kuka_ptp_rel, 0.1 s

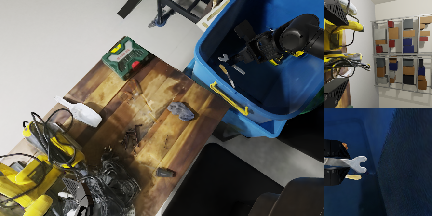R joints 40 -54 -31 -102 -75 54 -13, 299 -573 -52, 34 -10 -93, -24 -97 1, 19. L joints 6 8 14 -156 12 70 -11, 482 234 269, 95 -15 -28, -15 -99 0, 108. Camera 282 27 764, 18 -25 -95, -82 -58 0

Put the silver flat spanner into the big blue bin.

R: PTP_REL {A1 -3.13, A2 1.74, A3 4.87, A4 4.08, A5 3.60, A6 -4.45, A7 1.76}
R: GRIP(0.0)
